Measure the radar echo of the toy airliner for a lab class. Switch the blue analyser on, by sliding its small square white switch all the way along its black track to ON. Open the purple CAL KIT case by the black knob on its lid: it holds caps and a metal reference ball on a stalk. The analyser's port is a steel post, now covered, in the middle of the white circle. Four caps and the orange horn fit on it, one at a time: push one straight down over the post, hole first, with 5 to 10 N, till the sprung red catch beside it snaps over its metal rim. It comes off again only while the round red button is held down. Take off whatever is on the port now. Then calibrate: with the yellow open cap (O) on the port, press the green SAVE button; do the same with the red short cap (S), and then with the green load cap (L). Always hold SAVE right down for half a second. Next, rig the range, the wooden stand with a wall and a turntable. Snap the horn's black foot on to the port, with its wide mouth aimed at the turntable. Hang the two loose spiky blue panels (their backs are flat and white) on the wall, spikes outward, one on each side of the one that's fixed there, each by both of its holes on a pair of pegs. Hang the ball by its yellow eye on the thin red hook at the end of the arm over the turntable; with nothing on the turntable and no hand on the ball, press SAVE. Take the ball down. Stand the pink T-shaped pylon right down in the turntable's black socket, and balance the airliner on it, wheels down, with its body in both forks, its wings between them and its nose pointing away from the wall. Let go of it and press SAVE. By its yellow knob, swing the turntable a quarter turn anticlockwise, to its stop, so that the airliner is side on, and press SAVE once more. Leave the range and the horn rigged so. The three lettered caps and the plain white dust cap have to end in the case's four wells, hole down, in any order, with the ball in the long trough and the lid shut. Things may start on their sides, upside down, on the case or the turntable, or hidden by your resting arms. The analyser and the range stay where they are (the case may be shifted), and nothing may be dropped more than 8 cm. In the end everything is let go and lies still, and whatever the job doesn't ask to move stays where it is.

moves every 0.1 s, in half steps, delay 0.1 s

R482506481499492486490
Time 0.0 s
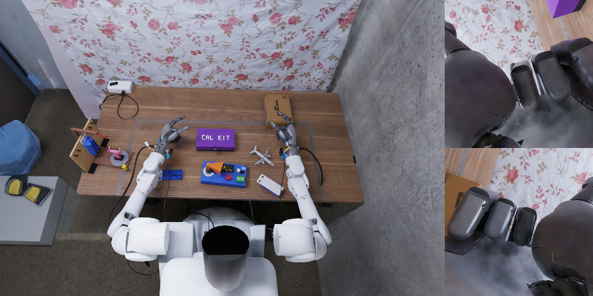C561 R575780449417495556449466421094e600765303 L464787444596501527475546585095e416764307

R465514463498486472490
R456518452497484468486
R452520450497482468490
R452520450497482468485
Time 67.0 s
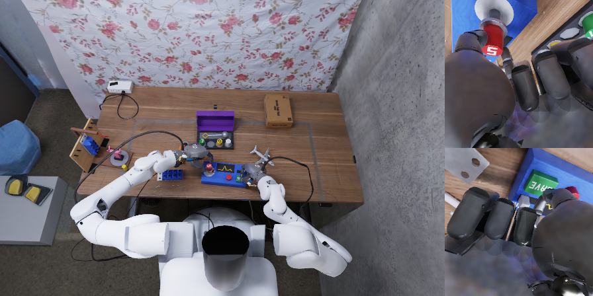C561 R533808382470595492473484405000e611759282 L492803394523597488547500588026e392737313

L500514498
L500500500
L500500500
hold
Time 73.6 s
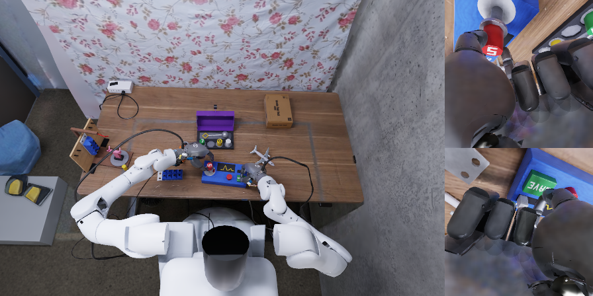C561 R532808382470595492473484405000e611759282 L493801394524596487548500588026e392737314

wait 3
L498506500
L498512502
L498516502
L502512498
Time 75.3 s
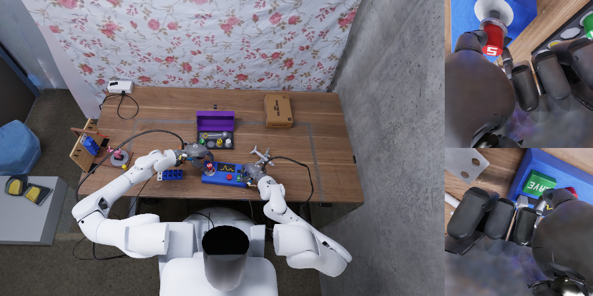C561 R532808382470595492473484405000e611759282 L493804395523596488548500588025e393738314

L500500500
hold
hold
hold
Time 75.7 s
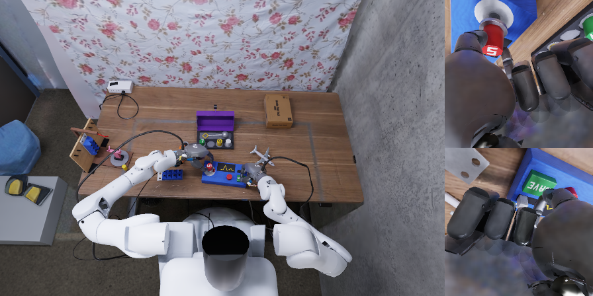C561 R532808382470595492473484405000e611759282 L493805395523596487547500588025e393738314

L500482500
L500462500
L500468502
L498486504
hold
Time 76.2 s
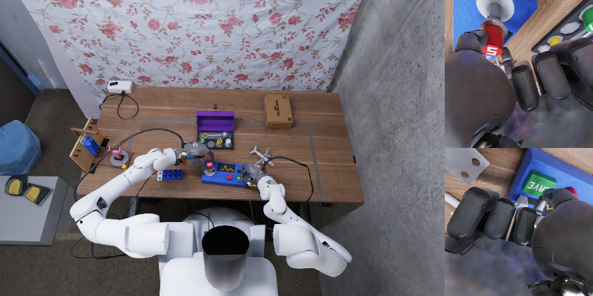C561 R532808382470595492473484405000e611759282 L493800394524596487548500588025e392736314

hold
L498504500
L500510498
L500516498
L500512496
L502506498
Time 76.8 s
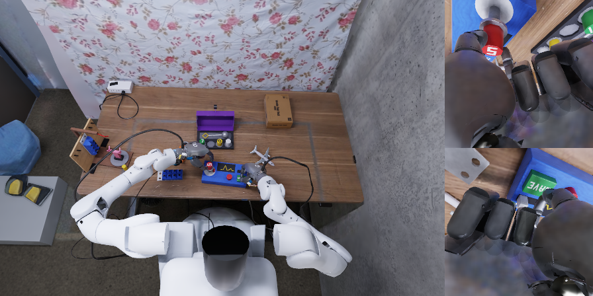C561 R532808382470595492473484405000e611759282 L493802395523596488547500588025e392736314

hold
hold
L500506498
L500510498
L502512498
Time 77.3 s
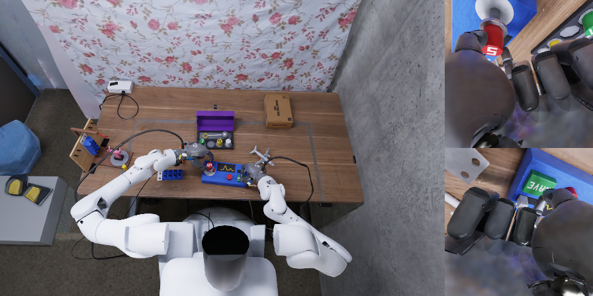C561 R532808382470595492473484405000e611759282 L493802394523596488547500588025e392737314

L502514498
L502514498
L502516498
L502512498
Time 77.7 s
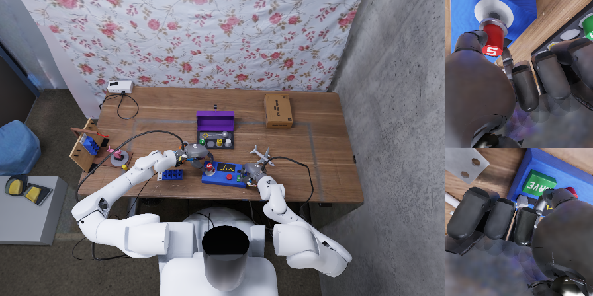C561 R532808382470595492473484405000e611759282 L493805394523597488547500588025e393738314

L502514498
L500514498
L502514498
L502514498
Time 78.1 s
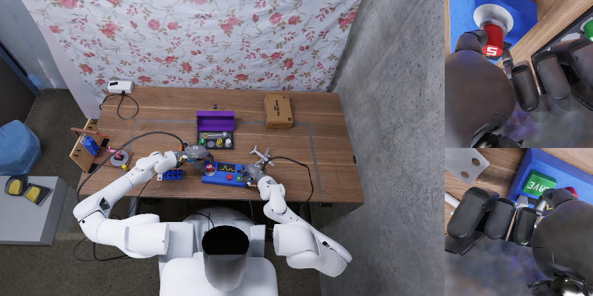C561 R532808382470595492473484405000e611759282 L493807394523596488547500588025e393739314

L502516498
L500514498
L500516498
L502516498
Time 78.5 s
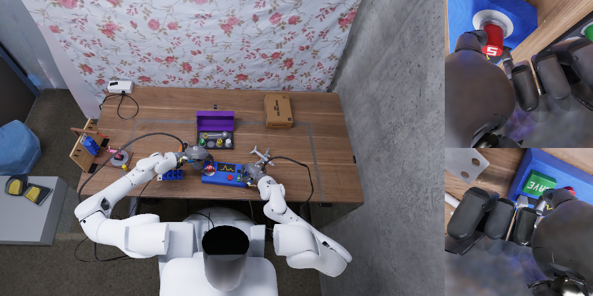C561 R532808382470595492473484405000e611759282 L493809395523596488547500588025e394740314

L502514498
L500500500
hold
hold
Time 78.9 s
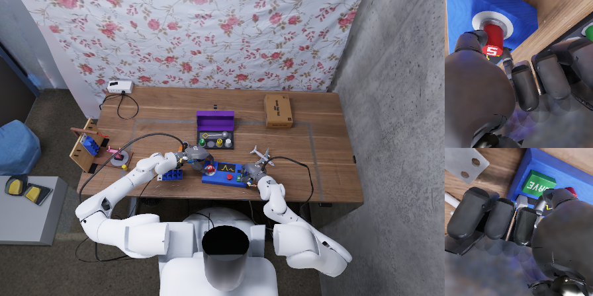C561 R532808382470595492473484405000e611759282 L493810395524596488547499588025e394740314

hold
hold
R502510504 L500504500
R503520508 L500506498
R505524510 L500508498
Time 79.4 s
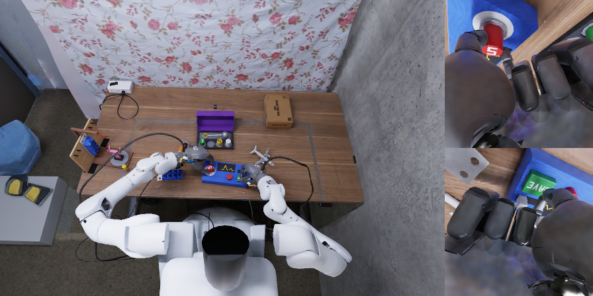C561 R532808382470595492474484405000e610759282 L493810395523596488547500588025e394740314

R504516504 L500506498
R502512502 L498506498
R500514500 L498506498
R500516498 L498506498
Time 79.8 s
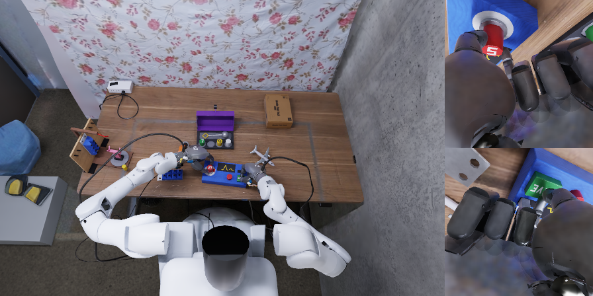C561 R533811383470595493473484405000e610760282 L493810395524596488547500588025e394740314

R500518496 L500506498
R500518496 L500506498
R500516496 L498506498
R500512496 L498506498
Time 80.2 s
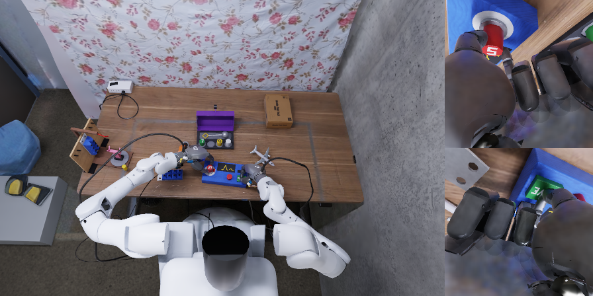C561 R533813384470595493473484405000e609760281 L493810395524596488547499588025e394740314

R500508496 L500506498
R502508496 L500506498
R502508496 L498506498
R502506496 L498506498
R502506496 L500506498
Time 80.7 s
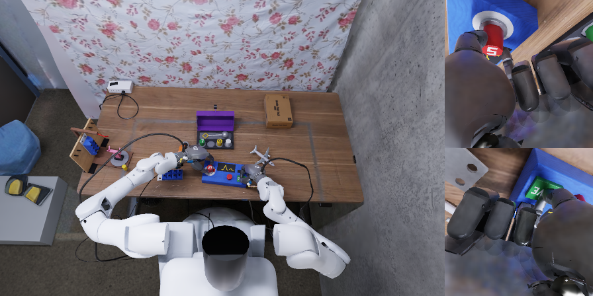C561 R533814384470595493473485405000e609761282 L493810395524596488547499588025e394740314

R502506496 L500506498
R502506496 L498506498
R502506496 L498506498
R502506496 L500506498
R502506496 L500506498
R502506496 L498506498
R478478498 L498506498
R456450502 L500506498
R434462503 L500506498
R436490505 L498506498
R446512499 L498506498
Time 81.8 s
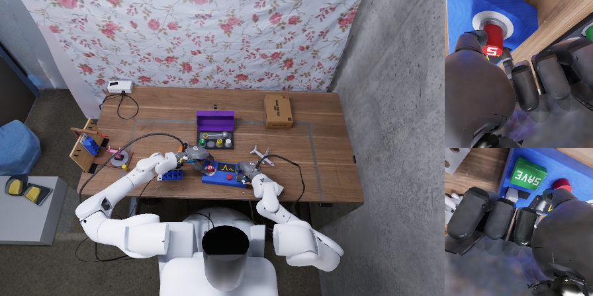C561 R525808385470595493473485405000e605764288 L493810395524596488547499588025e394740314

R460514499 L500506498
R470510501 L500506498
R486514499 L498506498
R496518498 L498506498
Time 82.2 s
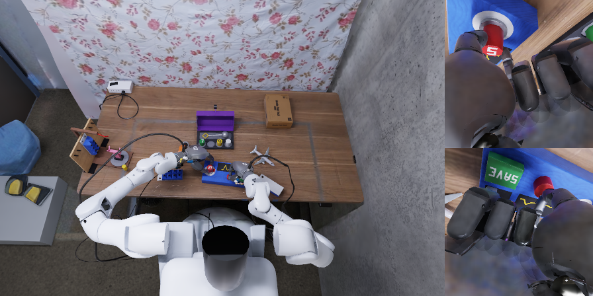C561 R518810385470595492473484405000e600767291 L493810395524596488547499588025e394740314

R500520500 L500506498
R500514498 L500506498
R502514498 L498506498
R500516498 L498506498
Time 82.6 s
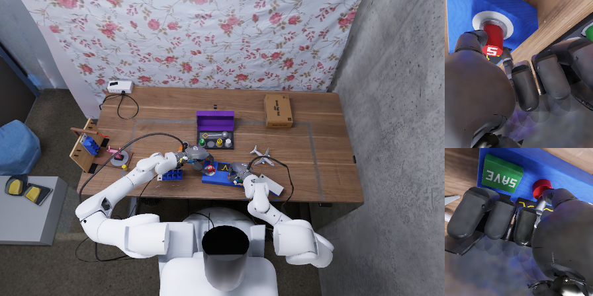C561 R518812385470595493473484405000e599767291 L493810395524596488547499588025e394740314

R502520496 L500506498
R500518496 L500506498
R500512496 L498506498
R500506496 L498506498
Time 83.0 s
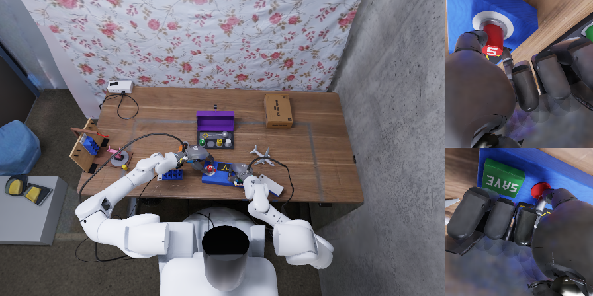C561 R518814385470595493473484405000e599767290 L493810395524596488547499588025e394740314

R500506496 L500506498
R500506496 L500506498
R500506496 L498506498
R500506496 L498506498
R500506496 L500506498
R500506496 L500506498
R500506496 L498488498
R500506496 L498468498
R500506496 L500452500
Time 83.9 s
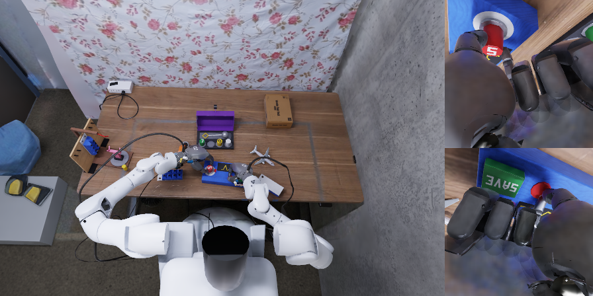C561 R518814385470595493473484405000e599767290 L493809394523596487547500588025e394740314

R500506496 L502446500
R500506496 L501456530502492498490
R500506496 L501464558502482498490
R502506496 L500470576502476500490
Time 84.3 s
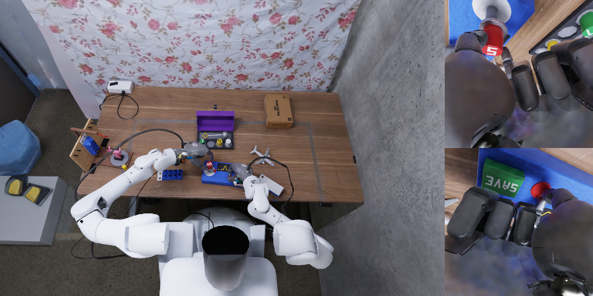C561 R518814385470595493473484405000e599767290 L493802396524596487546501589025e392737314

R502506496 L506476550502484498490
R500484496 L508482549502484498490
R500460496 L505490564502480498490
R498442500 L504490578502476500490
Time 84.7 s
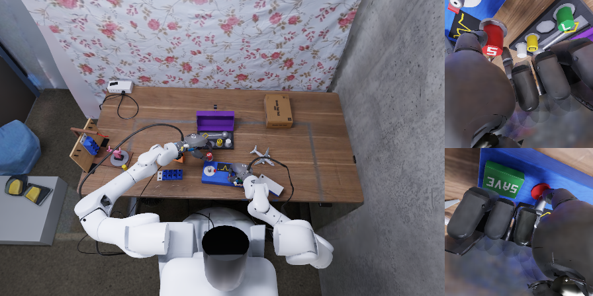C561 R518813385470595492473483405000e599767290 L492799409525596491531500595025e395739317

R498458502 L504492550502484500490
R518482499 L506500548500486498490
R542500493 L503510562500480498490
R556500495 L502514576500476500490
